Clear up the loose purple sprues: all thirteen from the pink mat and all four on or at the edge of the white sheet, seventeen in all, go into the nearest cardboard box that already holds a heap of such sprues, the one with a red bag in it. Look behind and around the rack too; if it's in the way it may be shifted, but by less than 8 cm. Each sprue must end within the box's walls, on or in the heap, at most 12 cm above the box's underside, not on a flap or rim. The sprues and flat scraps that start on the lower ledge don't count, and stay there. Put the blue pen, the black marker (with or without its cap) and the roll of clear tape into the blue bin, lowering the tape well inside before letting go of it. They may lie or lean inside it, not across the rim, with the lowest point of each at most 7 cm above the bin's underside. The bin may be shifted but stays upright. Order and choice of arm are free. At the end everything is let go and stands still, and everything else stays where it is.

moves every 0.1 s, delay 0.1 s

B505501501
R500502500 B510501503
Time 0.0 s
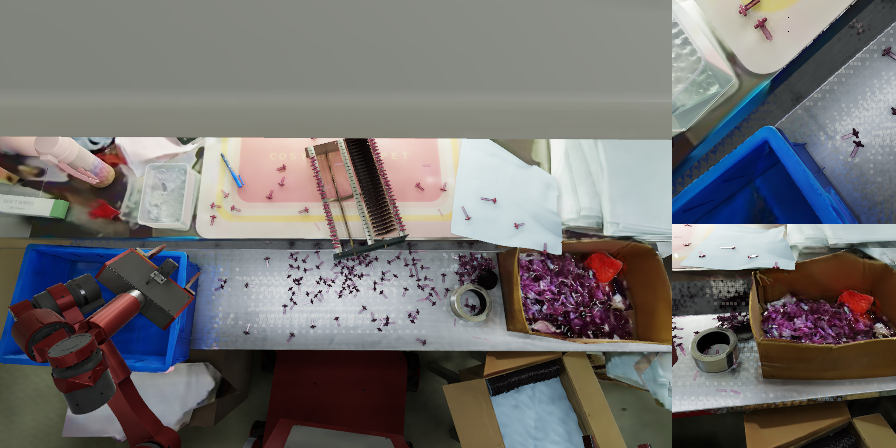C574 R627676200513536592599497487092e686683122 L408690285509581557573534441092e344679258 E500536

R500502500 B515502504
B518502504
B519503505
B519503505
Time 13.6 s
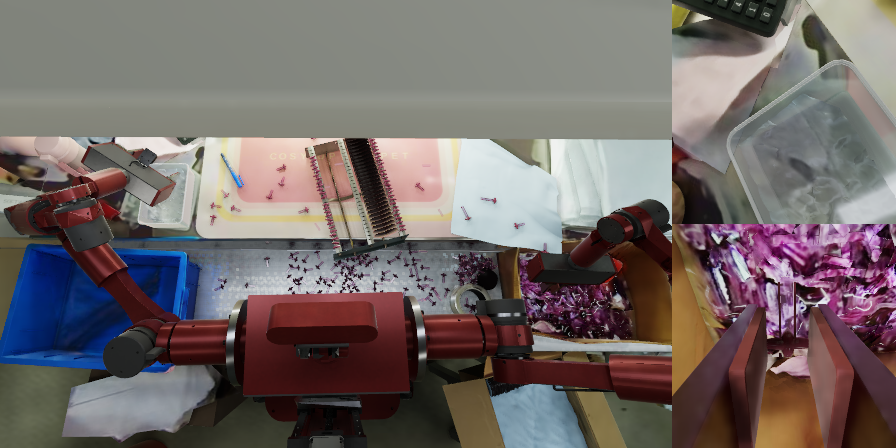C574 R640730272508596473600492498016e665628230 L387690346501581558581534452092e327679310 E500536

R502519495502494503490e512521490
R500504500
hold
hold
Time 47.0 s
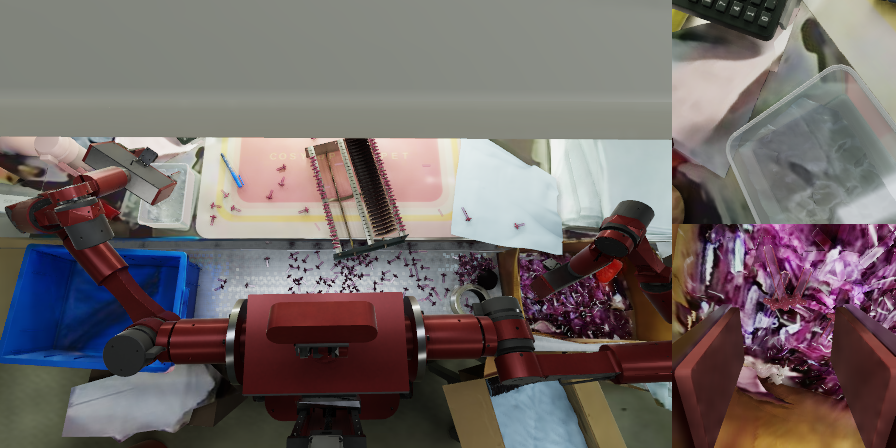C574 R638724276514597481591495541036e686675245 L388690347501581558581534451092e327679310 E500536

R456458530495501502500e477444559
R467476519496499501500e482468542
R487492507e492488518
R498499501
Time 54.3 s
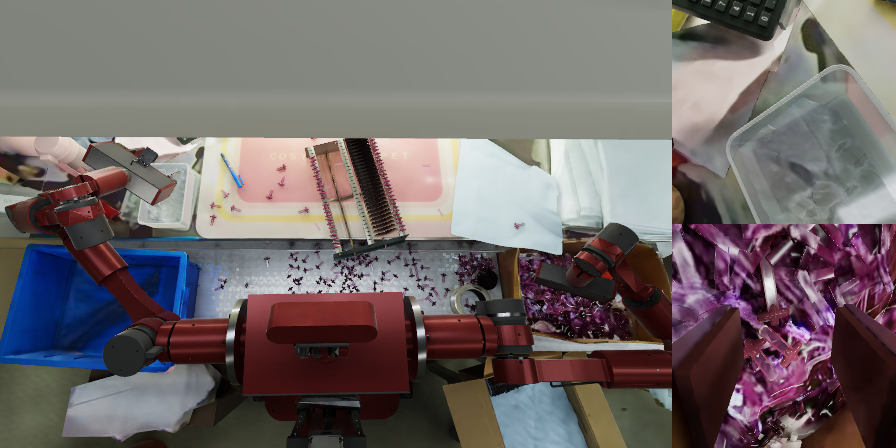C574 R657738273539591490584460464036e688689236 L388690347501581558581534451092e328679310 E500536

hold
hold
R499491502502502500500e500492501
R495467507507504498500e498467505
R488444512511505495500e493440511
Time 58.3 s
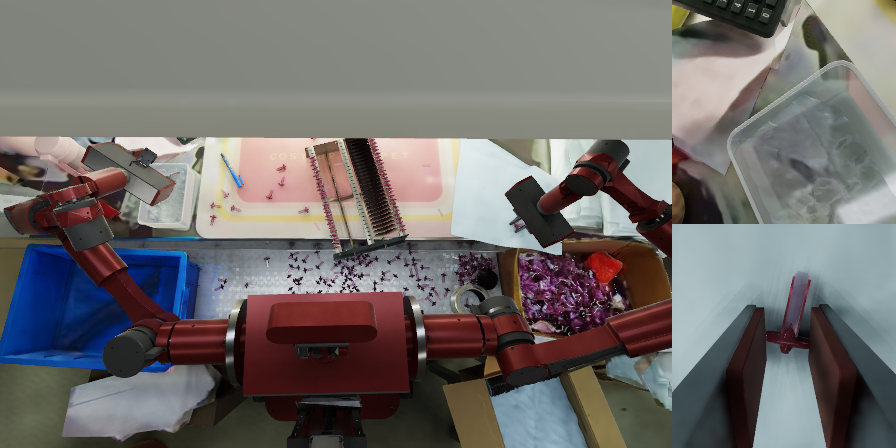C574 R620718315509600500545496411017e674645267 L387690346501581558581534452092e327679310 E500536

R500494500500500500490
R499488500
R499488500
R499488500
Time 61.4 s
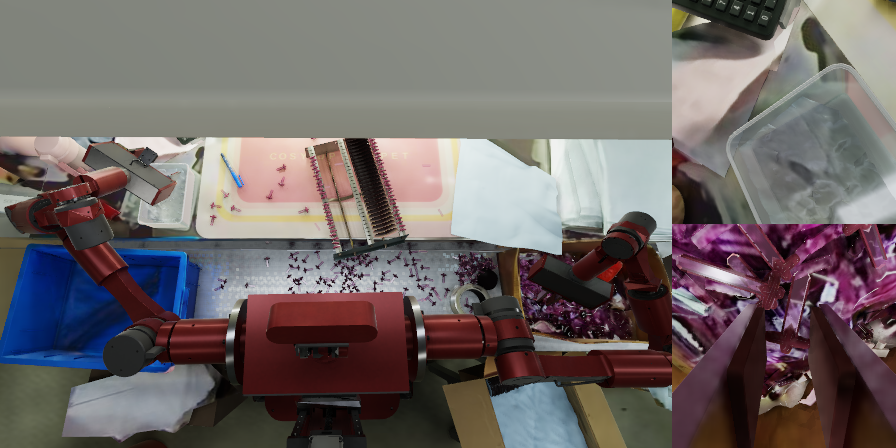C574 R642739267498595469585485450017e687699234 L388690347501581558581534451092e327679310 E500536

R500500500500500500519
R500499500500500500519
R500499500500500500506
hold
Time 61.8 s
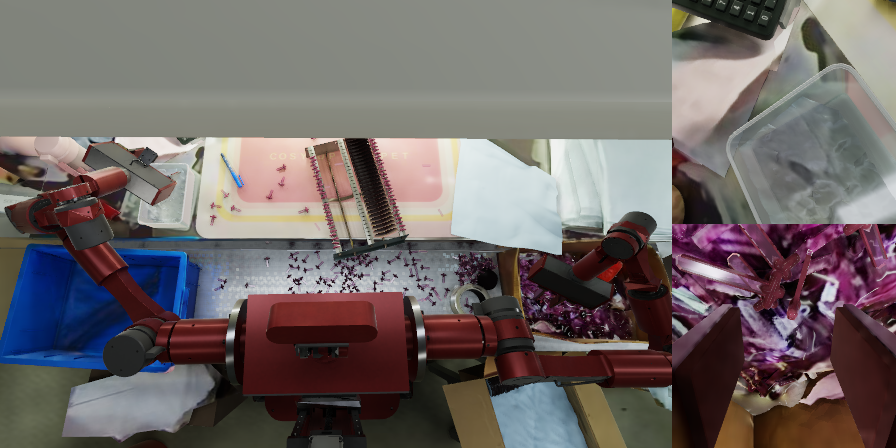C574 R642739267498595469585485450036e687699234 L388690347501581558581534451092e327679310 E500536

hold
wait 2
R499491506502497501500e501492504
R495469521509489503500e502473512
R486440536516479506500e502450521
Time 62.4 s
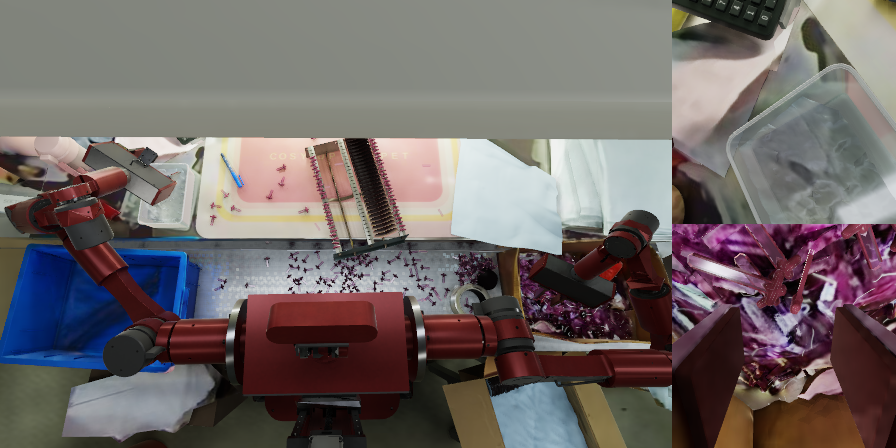C574 R642735269499596473588488454036e687694236 L388690347501581558581534451092e327679310 E500536

R473416541521470507500e498431527
R458402534523463505500e490420526
R445402519522459504500e481418522
R440413503519460502500e476426516
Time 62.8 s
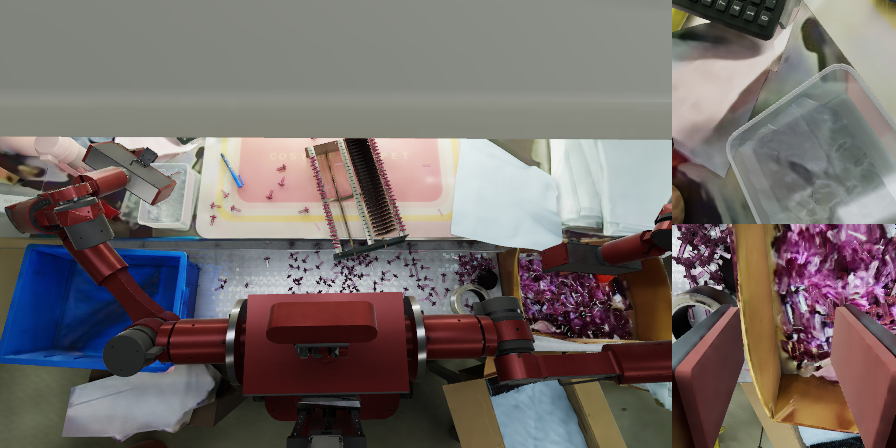C574 R627699284494600501600506501036e685668245 L388690347501581558581534451092e327679310 E500536

R446435492514467500500e476442510
R465462491508479499500e483464505
R487487496503493499500e493487502
R498498499
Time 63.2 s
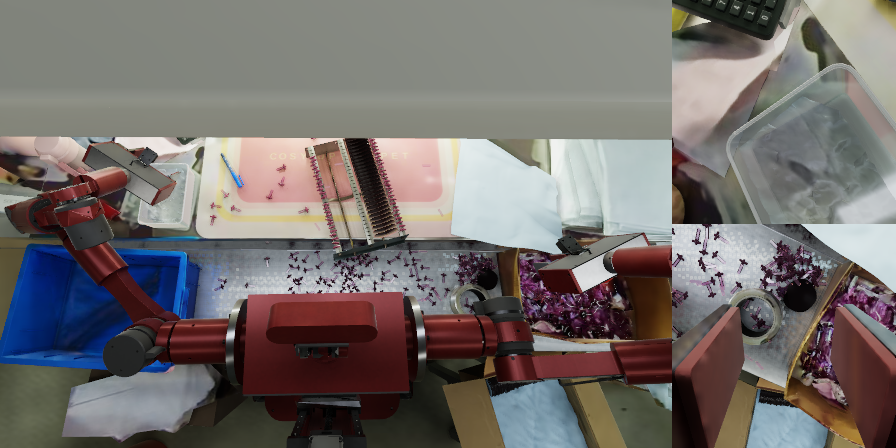C574 R608675282489598515591503542036e677646250 L388690347501581558581534451092e327679310 E500536

hold
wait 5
R498498502500499500500e498497502
R493493508500497499500e494489506
R487487515500494497500e487478512
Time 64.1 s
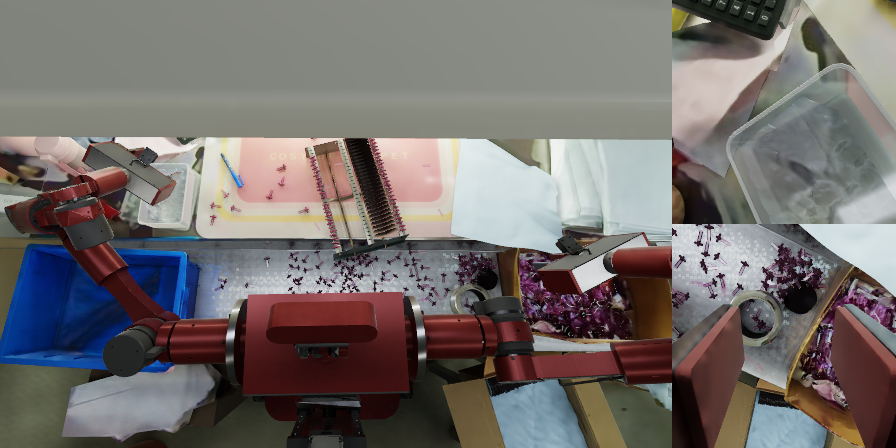C574 R606674283489598515590503544036e674642252 L388690347501581558581534451092e327679310 E500536

R479482522500491496500e479469519
R471479530500488495500e471462526
R462478537500485494500e462458534
R452481542500483494500e453458541
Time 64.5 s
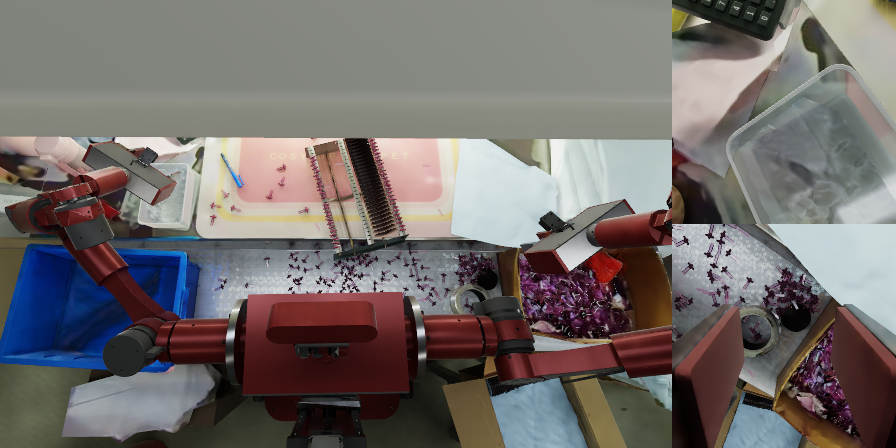C574 R594665295493599514580497560036e661629262 L388690347501581558581534451092e327679310 E500536

R442485547500481493500e443460547
R434492549499478493500e434465552
R425501549498476493500e426473555
R418512547498475493500e420483556
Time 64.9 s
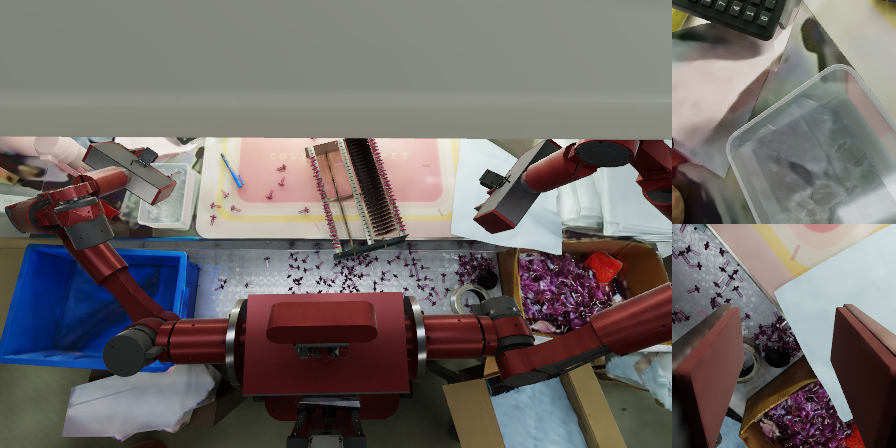C574 R566661316499599512556491583036e634615282 L388690347501581558581534451092e328679310 E500536

R411521542498474494500e415493555
R409530535497473495500e414504550
R408538526496473496500e414514545
R411543517496474497500e417521537
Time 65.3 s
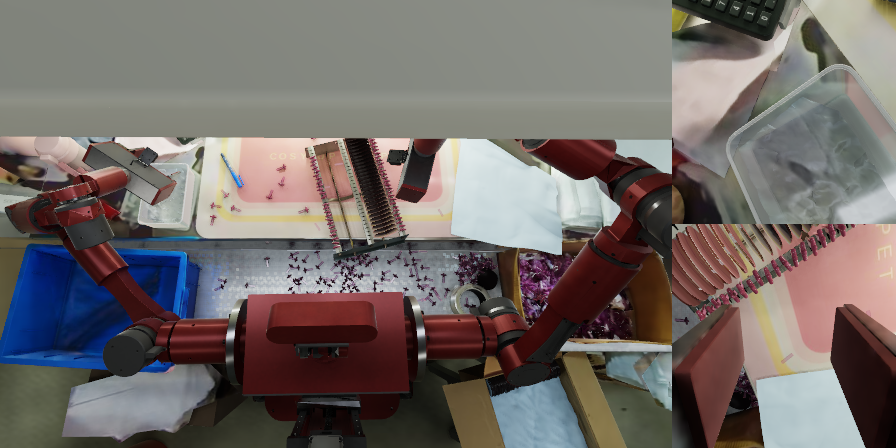C574 R532670330501600509522491597036e603614301 L388690347501581558581534451092e327679310 E500536

R415547508496475498500e421526529
R421549499496476499500e427530522
R430546492496478499500e435531515
R441540488497482499500e445528508
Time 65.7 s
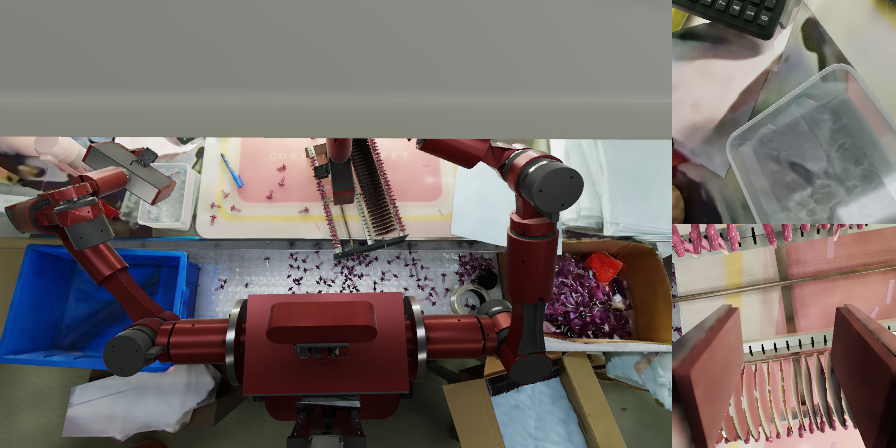C574 R493692331501600503480497598036e569626312 L388690347501581558581534451092e327679310 E500536

R453533488497486500500e457524504
R466525489498489500500e469518501
R481514493499494500500e483510500
R493506496e494504500
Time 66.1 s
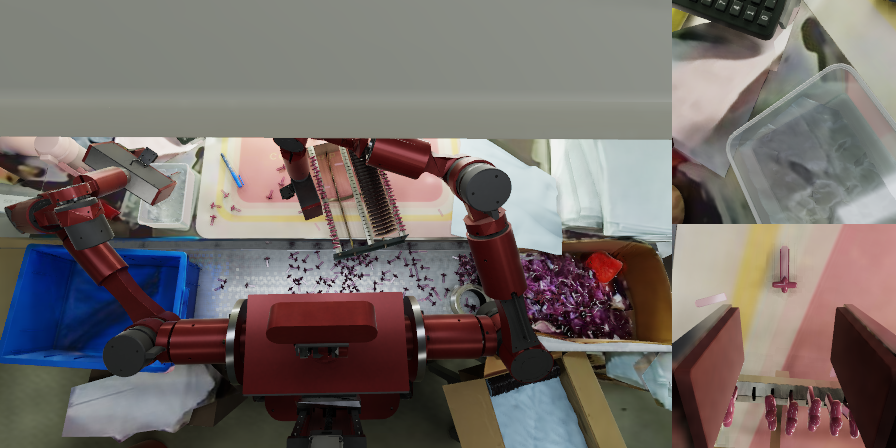C574 R478702327501600501465500594036e554634313 L388690347501581558581534451092e327679310 E500536

R499501499
hold
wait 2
R500506500
R500511500
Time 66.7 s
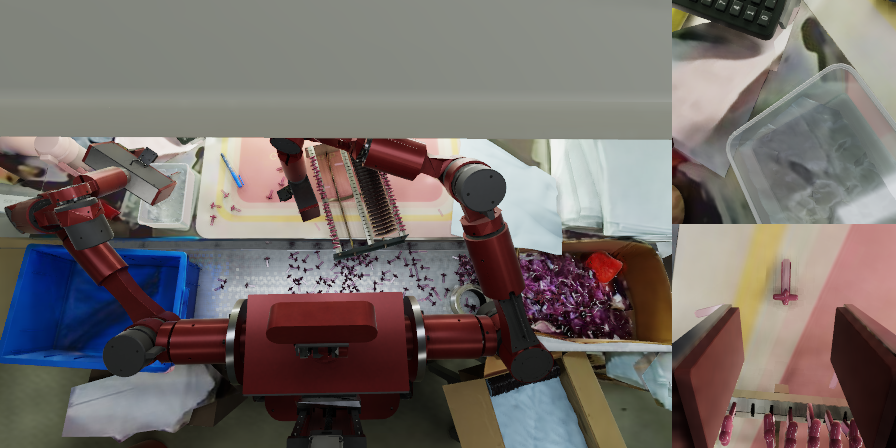C574 R477703327501600500464500593036e553635313 L388690347501581558581534451092e327679310 E500536

R501513500
R501513500
R501513500
R501513500
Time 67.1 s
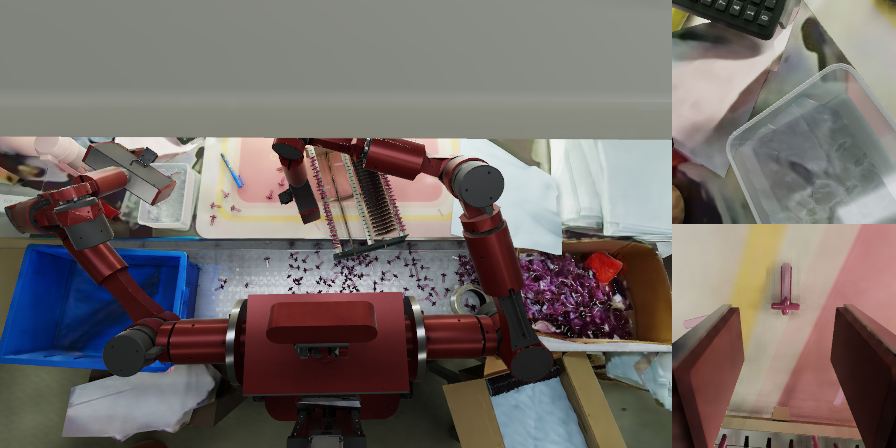C574 R477708327500600500464500593036e553636315 L388690347501581558581534451092e327679310 E500536

R500513501
R500513501
R501512500
R501512499
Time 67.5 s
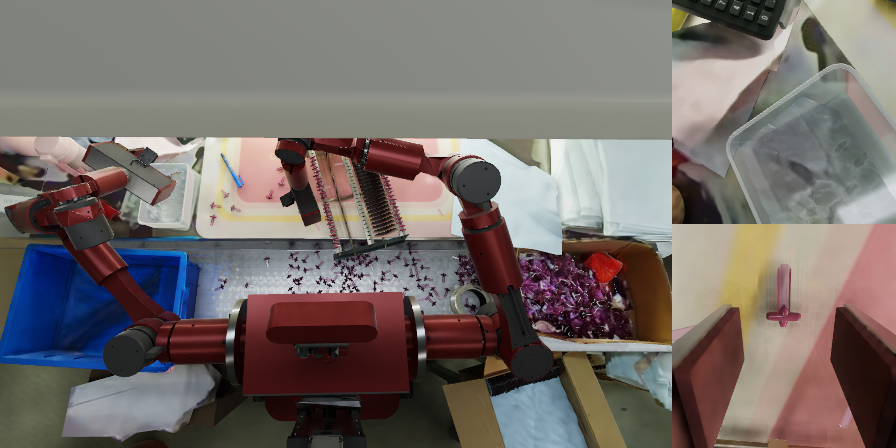C574 R477714327500600500464500593036e554639317 L388690347501581558581534451092e327679310 E500536

R500513500
R500513500
R500509500
R500506500
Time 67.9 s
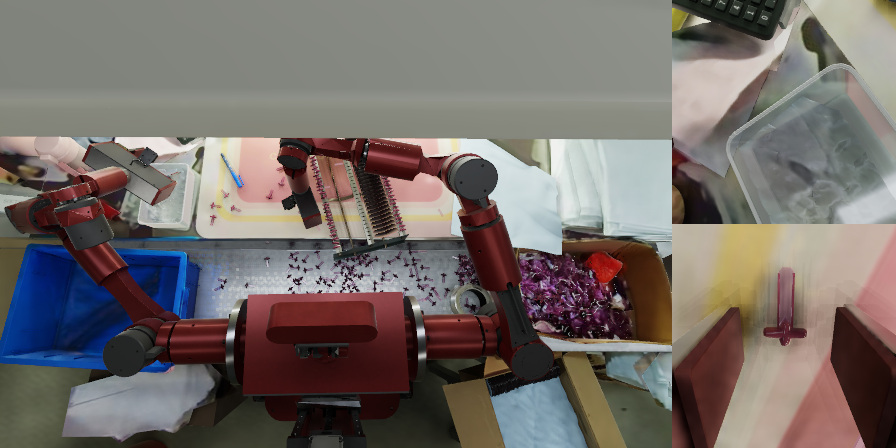C574 R477719327500600500464500593036e554640319 L388690347501581558581534451092e327679310 E500536

R500503500500500501464
R500501500500500501464
R500500501500500500484
R500500500500500500484
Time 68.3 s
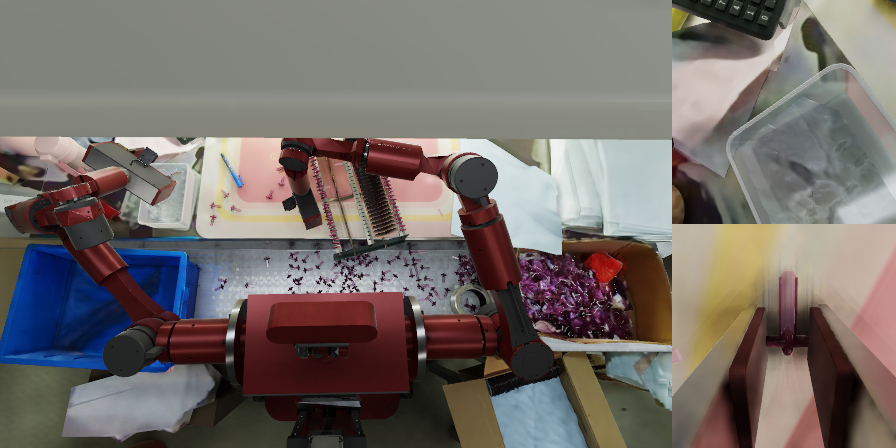C574 R477720327500600500464500593016e555641319 L388690347501581558581534451092e327679310 E500536

R500500500500500500484
R500494500
R500488500
R500490500
R500490500
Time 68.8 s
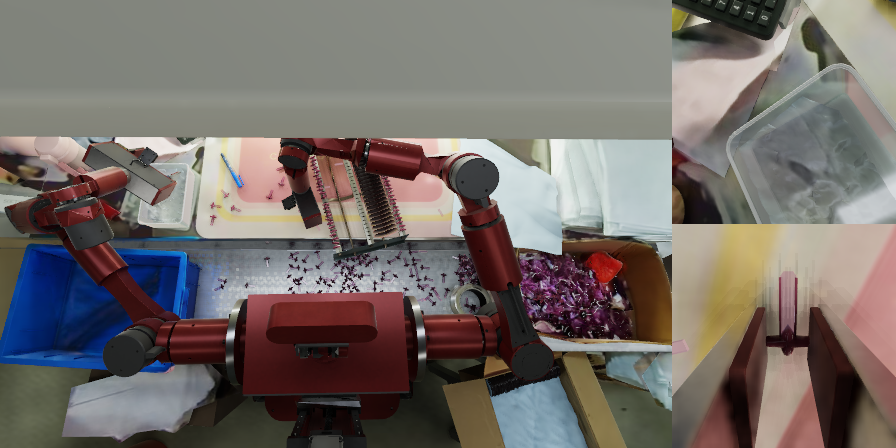C574 R477717327500600500464500593016e554640318 L388690347501581558581534451092e327679310 E500536

R500487500
R500490500
R500490500
R500488500
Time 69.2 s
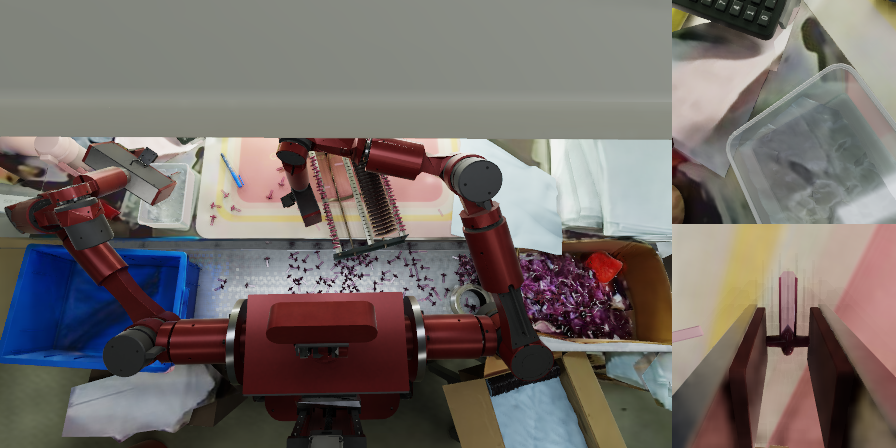C574 R477713327500600500464500593016e554638317 L388690347501581558581534451092e327679310 E500536

R500490500
R500490500
R500487500
R500490500
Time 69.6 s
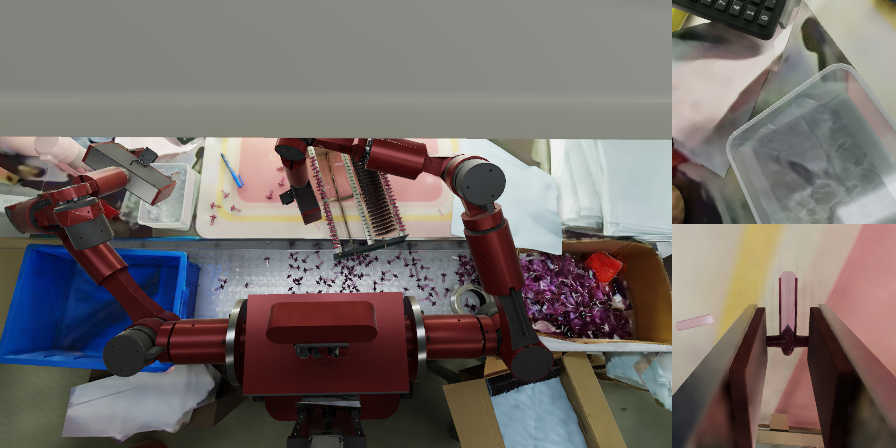C574 R477708327500600500464500593016e554636316 L388690347501581558581534451092e327679310 E500536

R500491500
R500487500
R500490500
R500496500
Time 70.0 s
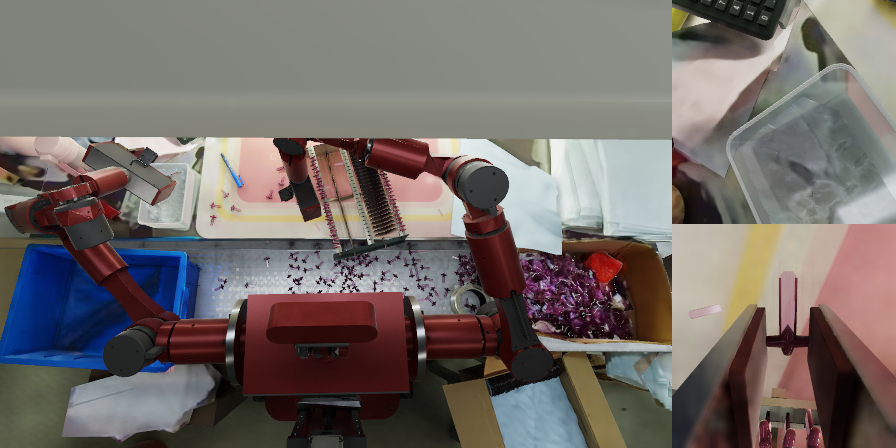C574 R478704327500600500464500593017e554635314 L388690347501581558581534451092e327679310 E500536

hold
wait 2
R501493499499501501490e503499501
R506474497495504505490e514495503
R514448494490507509490e529490505
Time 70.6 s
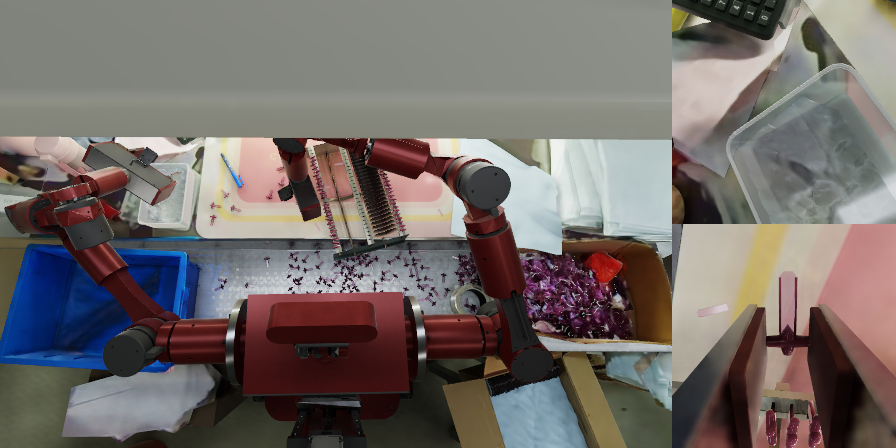C574 R478698326497600497466502594017e558633315 L388690347501581558581534452092e327679310 E500536

R523422492487509513490e542486505
R537399488484509518490e555483504
R555382484483507522490e566483501
R577373479484504524490e573484495
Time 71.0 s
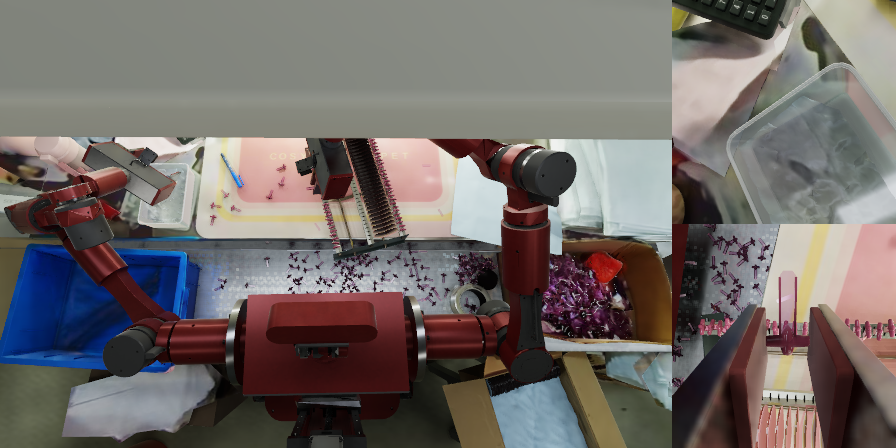C574 R494657320471592475475518595016e579627316 L388690347501581558581534452092e327679310 E500536

R598374471486500525490e576486489
R619383464490497526490e580490483
R633402455496494525490e578494478
R638426449501492523490e573499473
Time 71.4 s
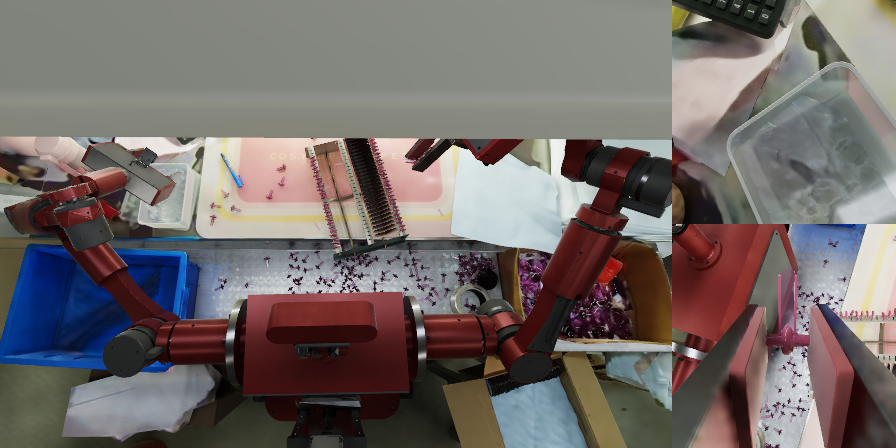C574 R535612308445573460465523591016e607623312 L387690347501581558581534452092e327679310 E500536

R634451447504492520490e566502471
R622473449507493518490e559506471
R600490456509495514490e548508474
R573500467508497510490e534506479
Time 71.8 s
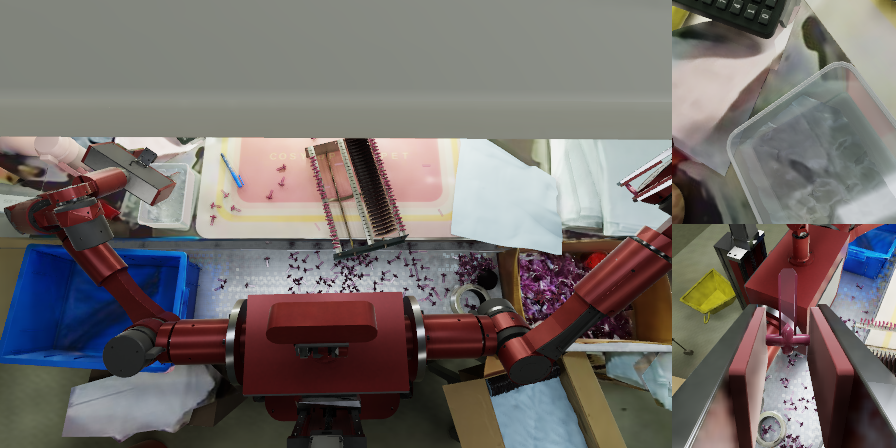C574 R595592285430557457450503586016e635624301 L388690347501581558581534452092e327679310 E500536

R541502480505498506490e520505488
R515501493e507502495
R503500499
hold
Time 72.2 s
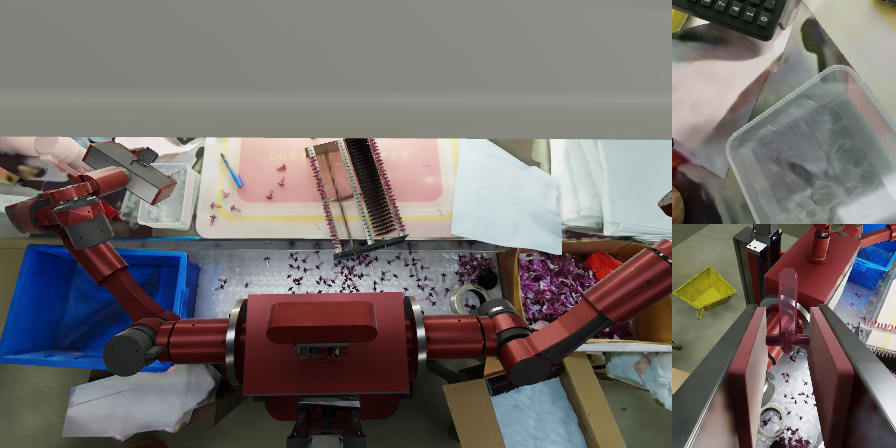C574 R606593280427555459449497586016e643626296 L388690347501581558581534451092e328679310 E500536

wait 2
R501503502500503499490e504503499
R503511508499510497490e514508495
R508523517498519494490e528517489
R516537526496527490490e539525482
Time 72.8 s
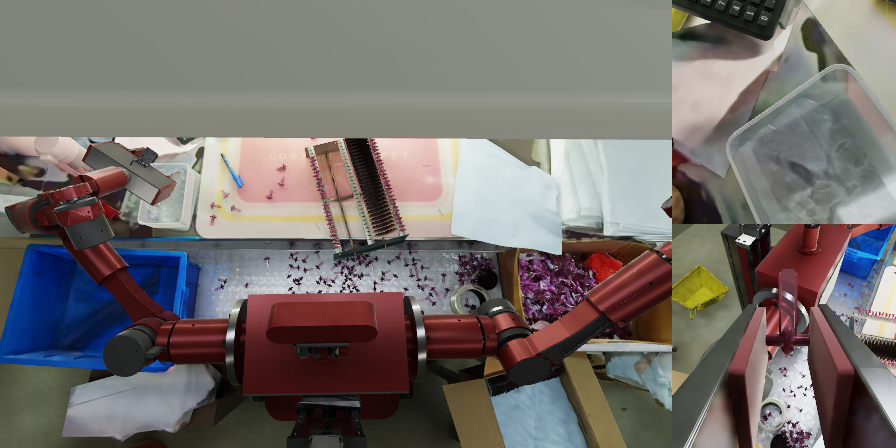C574 R607596283426558466458499591017e647628294 L388690347501581558581534451092e327679310 E500536

R525550533494533488490e546533475
R536566538492538486490e552542466
R550582538489541484490e553550458
R561600533486541481490e550557450
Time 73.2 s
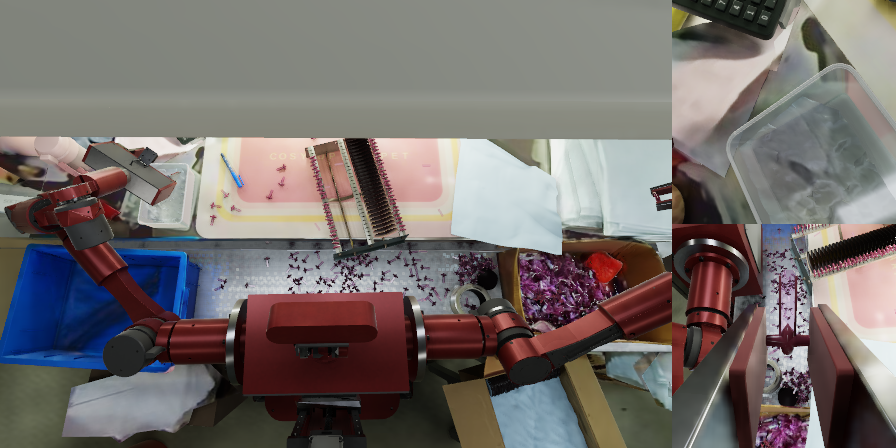C574 R619621298430571498510512599016e666644282 L388690347501581558581534451092e327679310 E500536

R569614520483539480490e544562443
R571623503480536480490e535565439
R568630484479531481490e526568435
R558627467479525483490e516566434
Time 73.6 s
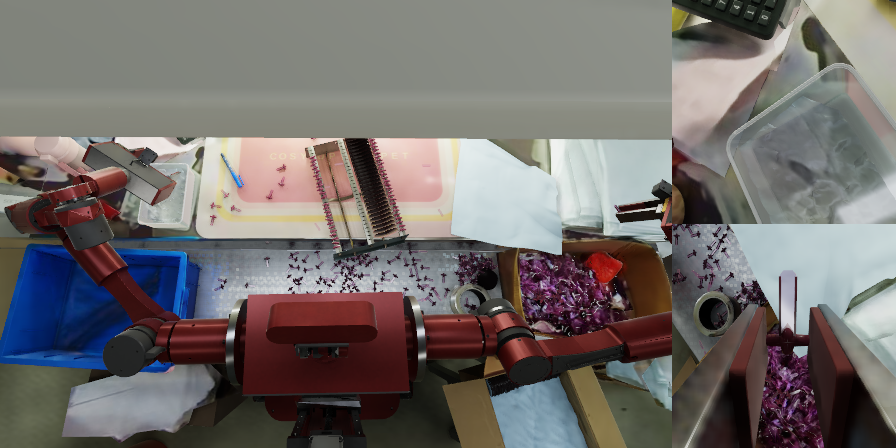C574 R651678304463593508571522567016e684673256 L388690347501581558581534452092e327679310 E500536

R544621454479519484490e506562437
R529608447481513487490e498556442
R516591446483509490490e493548448
R507572452487506492490e490538458
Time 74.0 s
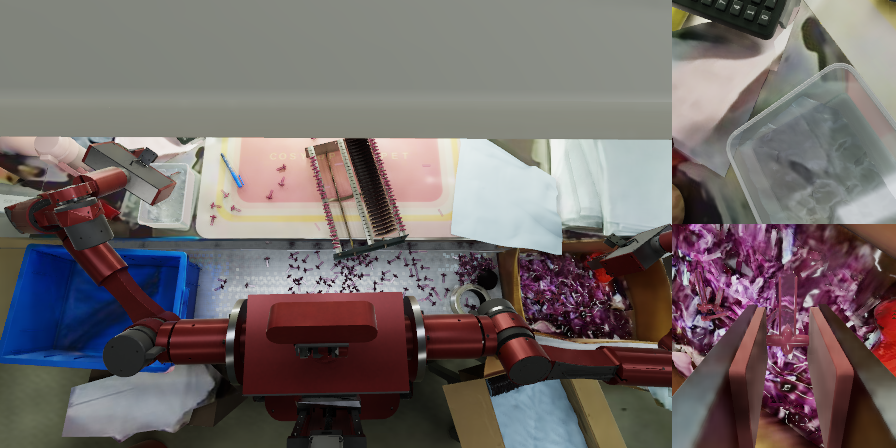C574 R665720286482598489587521545016e687694234 L388690347501581558581534452092e327679310 E500536

R501550463491503495490e490528469
R499528479495501498490e494515483
R499510493e498505494
R500502498
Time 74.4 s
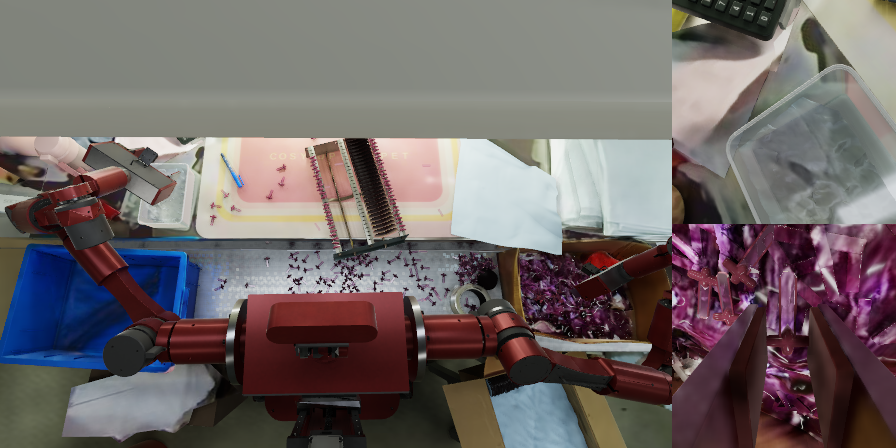C574 R666739272488597478590520539016e684705222 L388690347501581558581534451092e327679310 E500536

hold
hold
hold
R500499500500500500520
R500498500500500500520
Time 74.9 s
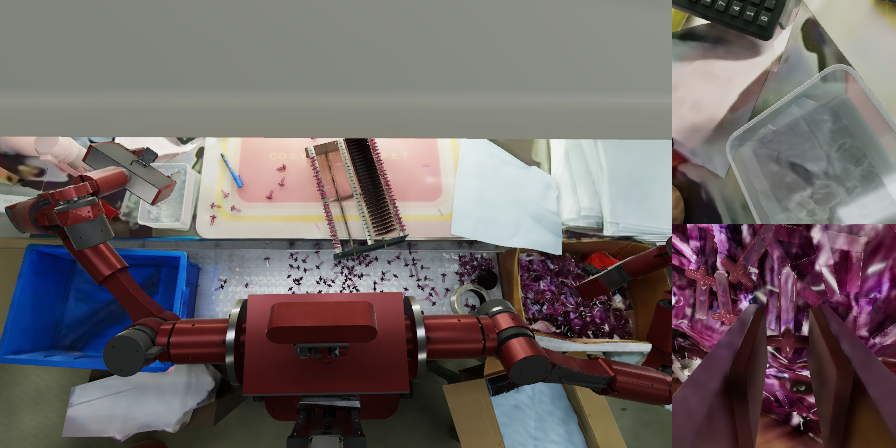C574 R666739272488597478590520539028e684705222 L388690347501581558581534451092e327679310 E500536

R500499500500500500508
hold
hold
hold
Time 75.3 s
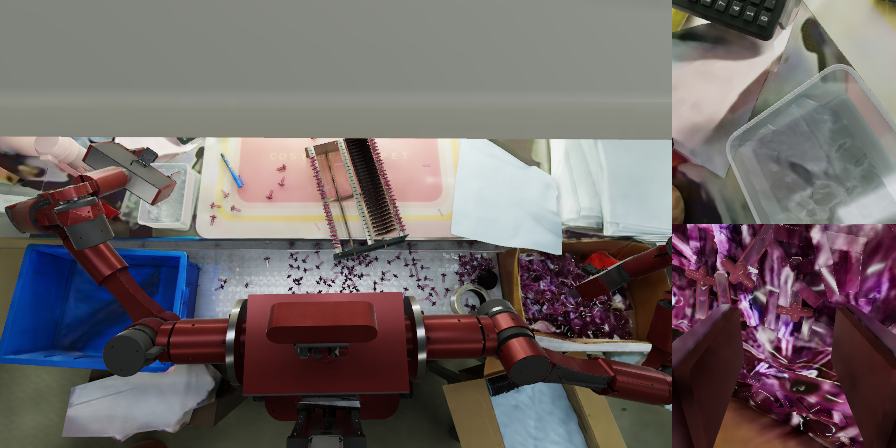C574 R666739272488597478590520539036e684704222 L388690347501581558581534451092e328679310 E500536

hold
R499495504500500499500e502496504
R498483514502498497500e505488514
R496467525506495494500e509477527
R491453534508493491500e510466538
R484442539509491489500e508455548
